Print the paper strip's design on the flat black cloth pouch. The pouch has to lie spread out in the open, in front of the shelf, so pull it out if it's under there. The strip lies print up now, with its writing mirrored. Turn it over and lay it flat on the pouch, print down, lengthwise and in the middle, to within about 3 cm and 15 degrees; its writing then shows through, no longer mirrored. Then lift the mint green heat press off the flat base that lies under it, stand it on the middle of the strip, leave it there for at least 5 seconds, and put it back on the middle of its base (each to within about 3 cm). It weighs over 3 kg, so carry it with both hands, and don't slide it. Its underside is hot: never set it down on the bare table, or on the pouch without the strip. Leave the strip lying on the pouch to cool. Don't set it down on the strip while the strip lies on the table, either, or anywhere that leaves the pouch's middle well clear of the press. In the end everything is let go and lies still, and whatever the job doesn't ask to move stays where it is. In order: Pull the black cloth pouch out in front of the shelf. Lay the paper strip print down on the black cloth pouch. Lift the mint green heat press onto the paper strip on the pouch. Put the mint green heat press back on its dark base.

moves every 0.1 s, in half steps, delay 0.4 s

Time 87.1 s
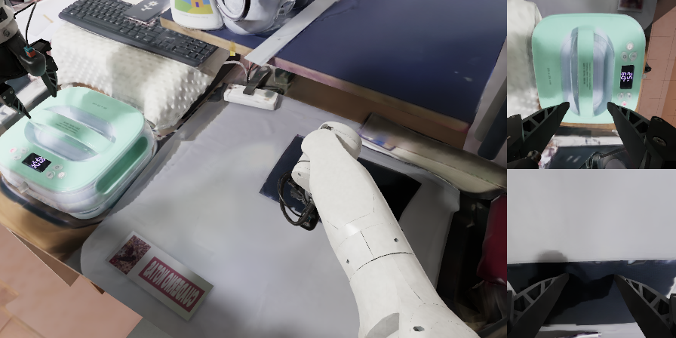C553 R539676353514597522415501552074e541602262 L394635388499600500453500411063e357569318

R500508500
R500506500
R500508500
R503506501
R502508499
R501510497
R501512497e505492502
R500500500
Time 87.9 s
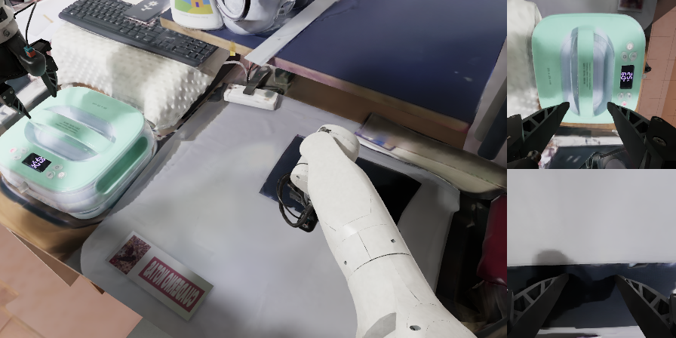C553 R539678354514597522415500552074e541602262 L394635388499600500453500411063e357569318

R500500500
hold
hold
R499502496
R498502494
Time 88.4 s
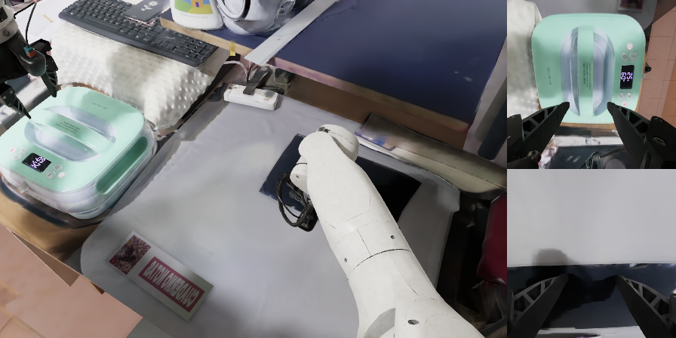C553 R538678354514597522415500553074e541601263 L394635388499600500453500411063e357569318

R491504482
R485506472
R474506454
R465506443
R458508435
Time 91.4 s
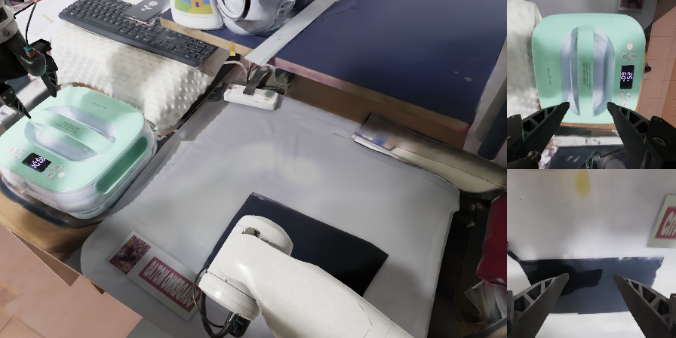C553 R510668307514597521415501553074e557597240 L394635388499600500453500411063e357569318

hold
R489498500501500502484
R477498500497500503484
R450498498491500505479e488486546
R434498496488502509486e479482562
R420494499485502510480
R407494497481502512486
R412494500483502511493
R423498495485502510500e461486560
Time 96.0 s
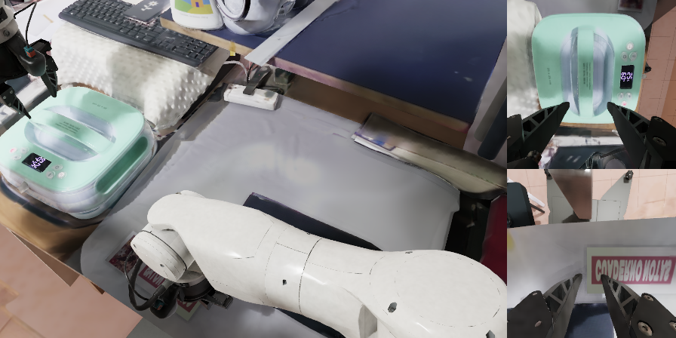C553 R478678307501600500417500556033e541586270 L394635388499600500453500411063e357569318

hold
hold
hold
R500502500500500500469
R500502500500500500469
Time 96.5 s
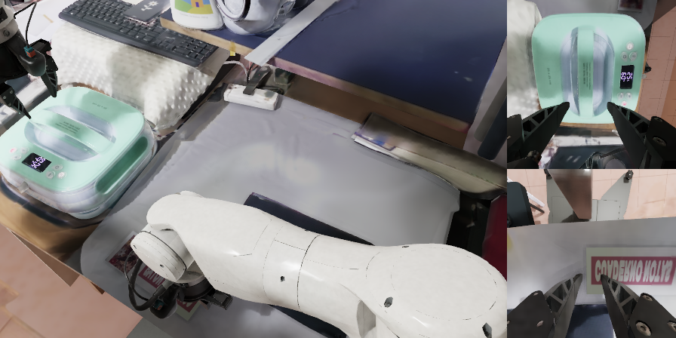C553 R478678308500600500417500556031e540585270 L394635388499600500453500411063e357569318

R503502497499500498483
R502502499500500500493
R502502499500500500493
R502502499500500500493
hold
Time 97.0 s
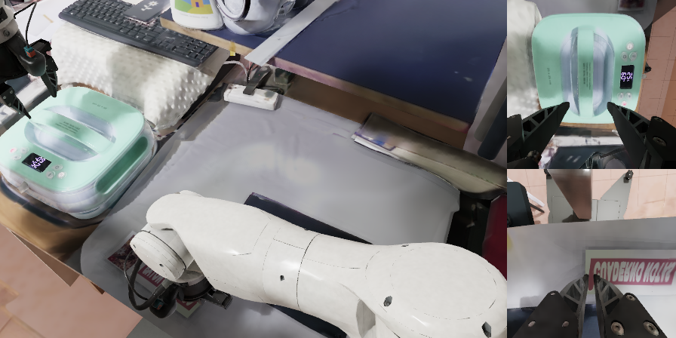C553 R478678308500600500417500556008e540585271 L394635388499600500454500411063e357569318

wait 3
R502494499
R502488499
R506468500
R509452501499500498493
R521430505499500496493
R529416504498498494493
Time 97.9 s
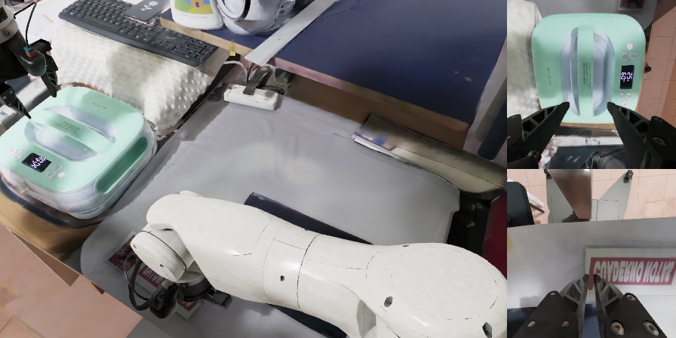C553 R478678307501600500417501556008e541584270 L394635388499600500454500411063e357569318

R540406508497498493493e515420494
R545402506496498491493e513412490
R555398509498498488493
R552400506496498491493
R557412508496498491493
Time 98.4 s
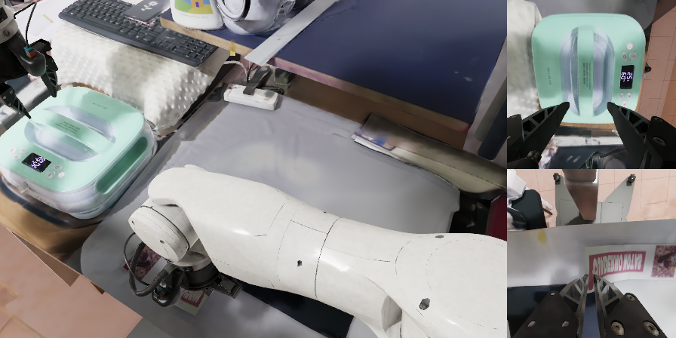C553 R485658307505600495417507555008e545573268 L394635388499600500454500411063e357569318

R560422507499498492493e510428470
R569440507500500494493e513430463
R583452509499500492493
R586464505498500494493
R586470505499500496493
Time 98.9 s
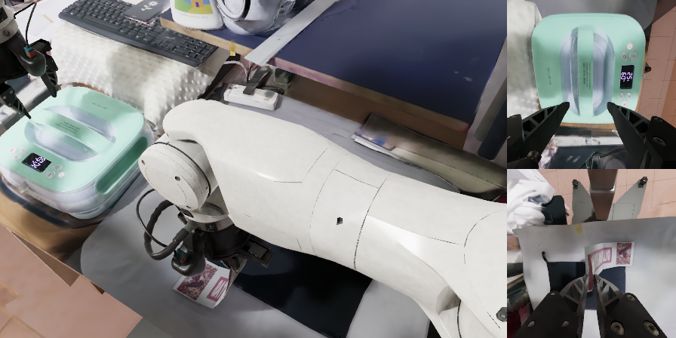C553 R498638307512599491417515553008e549559263 L394635388499600500454500411063e357569318

R588472505e514466458
R586472505499502496493e507460463
R590468506499502492493
R588472505500500494493
R588472505499500496493
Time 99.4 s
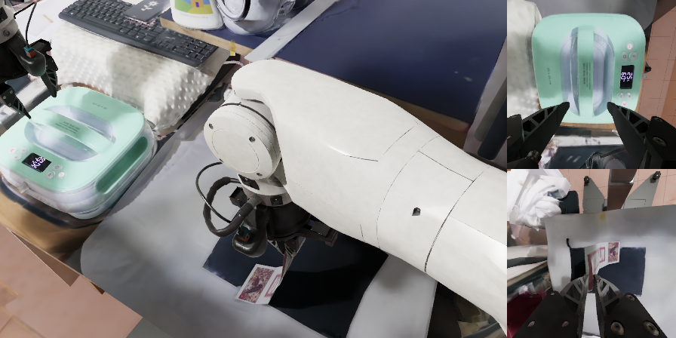C553 R519630308516598489416519551008e553550253 L394635388499600500454500411063e357569318

R588472505499500496493e501474474
R577474505e495468481
R570474503500502494493
R548482503
R531488503
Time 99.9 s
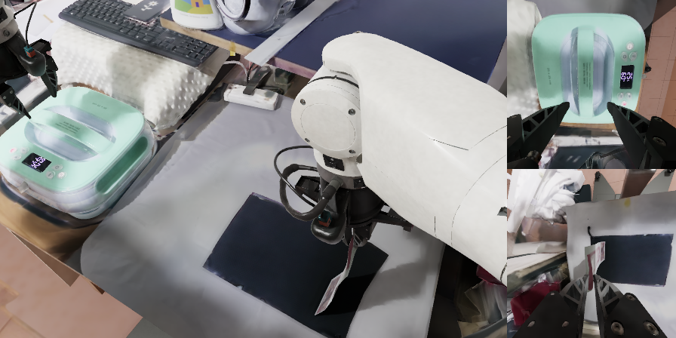C553 R544623309520597487417524550008e556545245 L394635388499600500454500411063e357569318

R516492502e491480499
R505494502e489478500
R503494501
R500496500
R498496501
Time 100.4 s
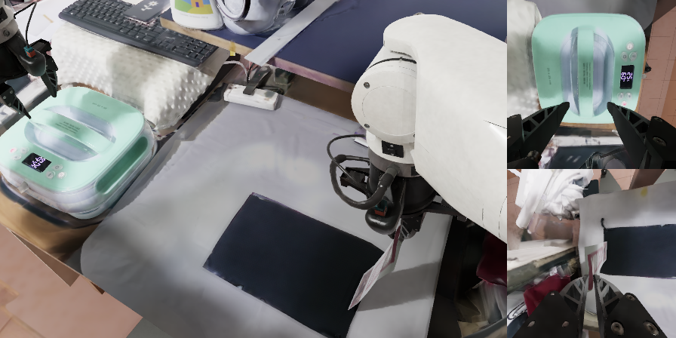C553 R553621310522597486418526551008e555542243 L394635388499600500454500411063e357569318

R498496501
hold
hold
R491502505
R485506510
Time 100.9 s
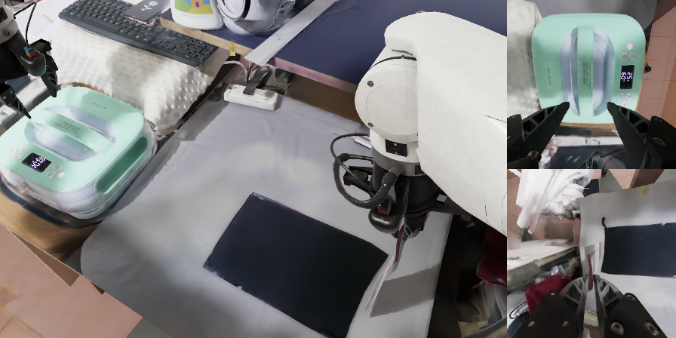C553 R553620310522597487418526551008e554539243 L394635388499600500454500411063e357569318

R469516519497500497493
R458524525e461478549
R446534532497498497493e451478562
R447532535497500493493
R437544537495500493493
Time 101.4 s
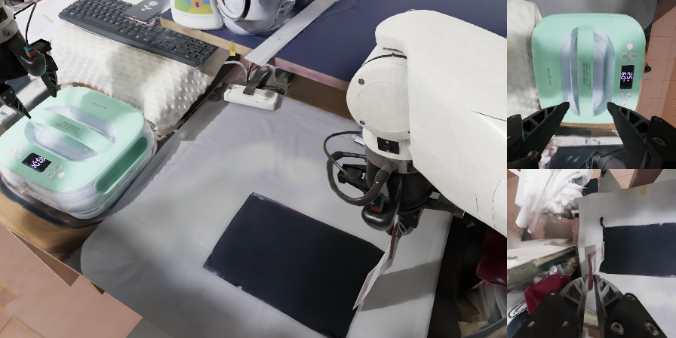C553 R550621312523596486418527551008e551539247 L394635388499600500454500411063e357569318

R433552539496500495493
R433560539497500497493e438520571
R432564541497500497493e431524572
R440566538495500493493
R437570537
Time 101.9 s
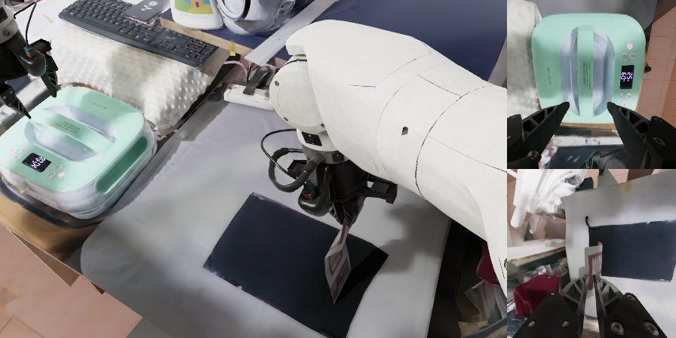C553 R534631321528595484419532549008e540539263 L394635388499600500454500411063e357569318

R439574536497500497493
R441574536
R444572532499500496493e433564543
R451570530e434566534
R456566525499502496493
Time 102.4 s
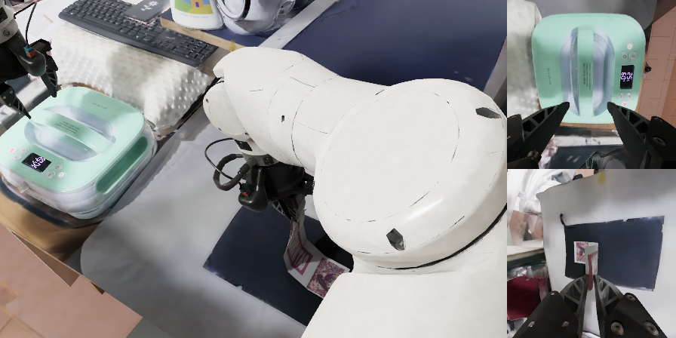C553 R517647332530593482420536548008e524550279 L394635388499600500454500411063e357569318

R462562523
R467554519
R475546514497500499493
R484532508
R488522507
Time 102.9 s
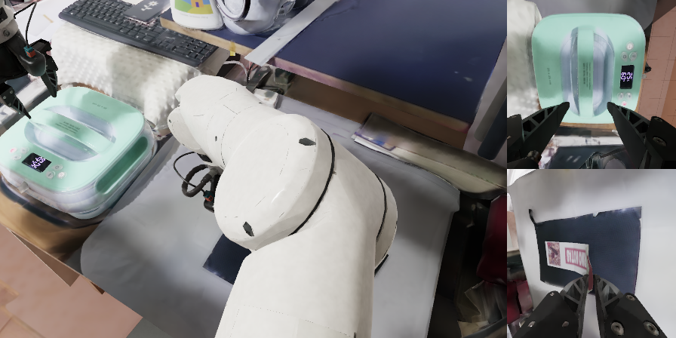C553 R504664339533592481421538548008e509565287 L394635388499600500454500411063e357569318

R497510503499500498519
R500506500499500498519
R502502499500500500513
hold
hold
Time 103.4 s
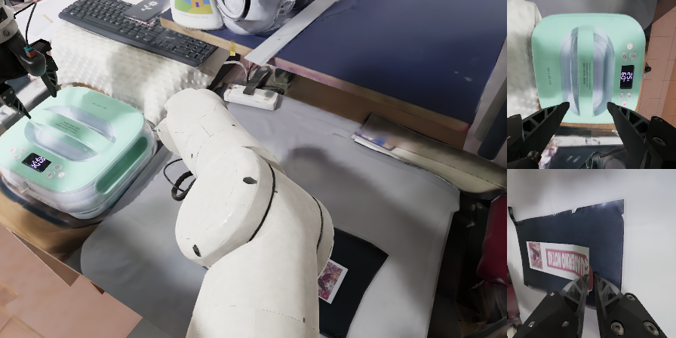C553 R500671342533592479421539548012e502575288 L394635388499600500454500411063e357569318

hold
hold
hold
hold
R498494501500500500507
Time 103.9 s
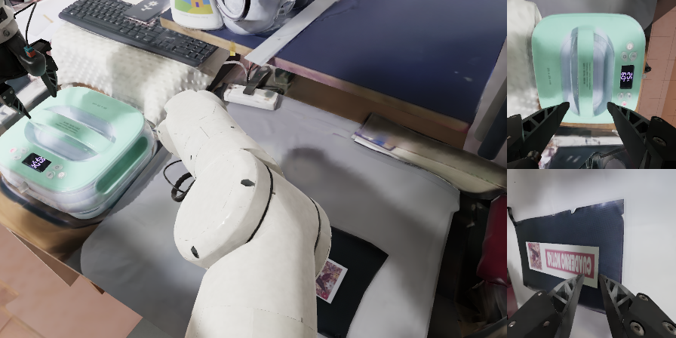C553 R500671342533592479421539548026e502576288 L394635388499600500454500411063e357569318

R497488503500500500507
R491474505500500500511
R488464507500500500508
R486460508
R485460506
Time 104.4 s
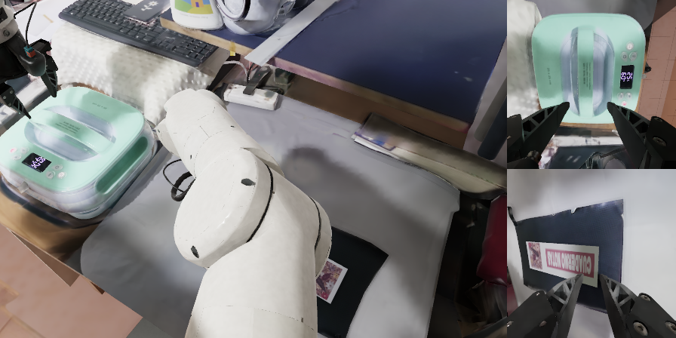C553 R500670342533592479421539548032e501575289 L394635388499600500454500411063e357569318

R487470505
R491480504
R496492501
R498496501
hold
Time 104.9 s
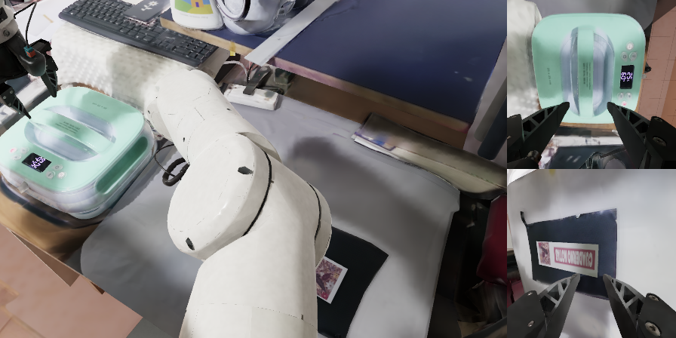C553 R497661344533592480422539548039e501571289 L394635388499600500454500411063e357569318

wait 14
R492496501501504504505 L501500504
R485492499501510508505 L501500508
R470482499501520515507 L502500512499502498500
R458474501502530521505 L502500512
R445466502505538528507 L501500513
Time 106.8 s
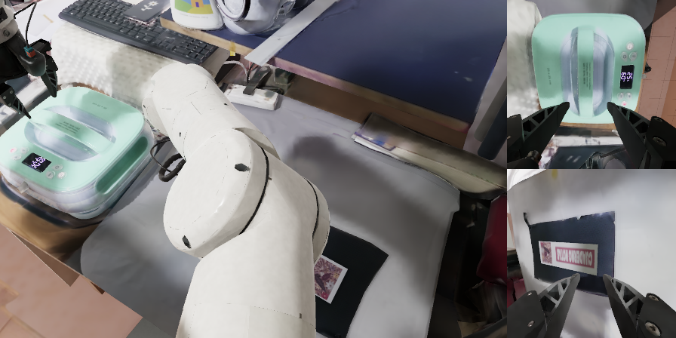C553 R495660344532592479421538549042e501569289 L394635389499600500454500411063e357569319

R441462502504542533505 L502500510
R436460501505542535507 L500500504
R432460501505542535505
R434460500504542533507
R434460500504542533505
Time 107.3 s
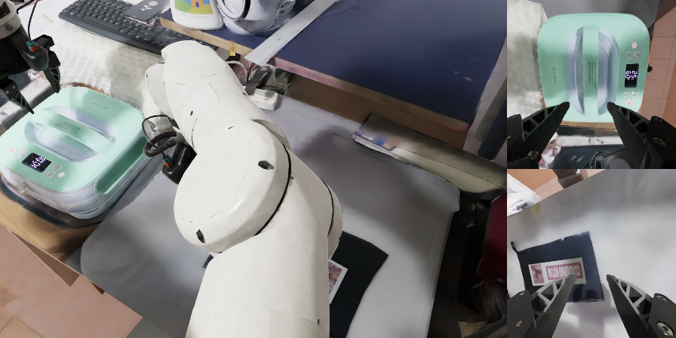C553 R483653343505597476433521571052e505566288 L395634392500600500453500412063e359568320

R437462503503540535500
R438466505503540535500
R444474515502542533500
R448482520502540533500
R455488528503542535500
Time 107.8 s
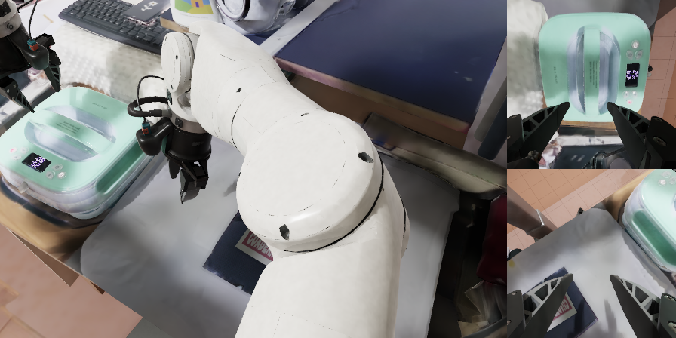C553 R465642345466593486463500593061e517562285 L395634392500600500453500412063e359568321

R458492531503542535500e544554481 Le500488500
R459492533502542533500e538564481 Le500488500
R455490533501542536500 L501496504
R455490533501542536500 L503496503
R457494532503542535500 L503494503
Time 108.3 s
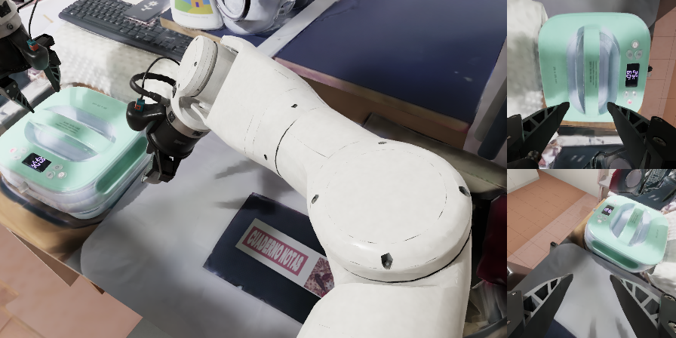C553 R452637353438578510504491599061e528568280 L395635391500600499453499412063e359567321

R452500531501536532500 L501496504
R451506530500530528500
R446518534501522519500
R440530534499514513500e444560511
R446536534498508507500e437548516
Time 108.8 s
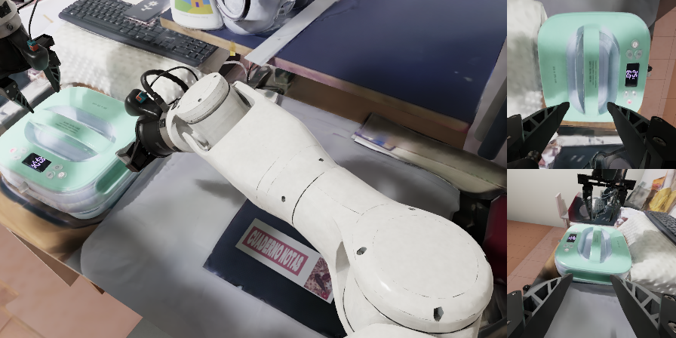C553 R441634364426555539544495590061e532583277 L395634392500600500453500412063e359566321

R454538531498504505500
R468530523
R480524514
R494514507 Le500488500
R498508501 Le500488500
